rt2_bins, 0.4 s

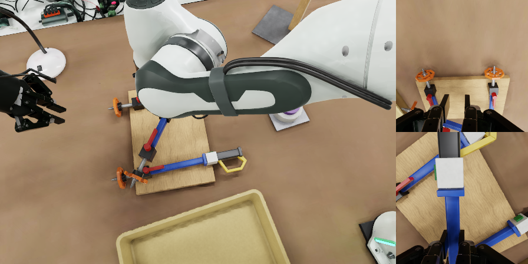R 460 22 141, -11 6 -99, -58 -82 1, 18. L 481 264 232, -4 -37 -93, 99 -11 0, 26. Camera 156 3 778, 35 -8 -93, -24 -97 0

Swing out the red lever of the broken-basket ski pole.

0 128 121 128 127 128 12 255 128 128 128 128 128 128 181
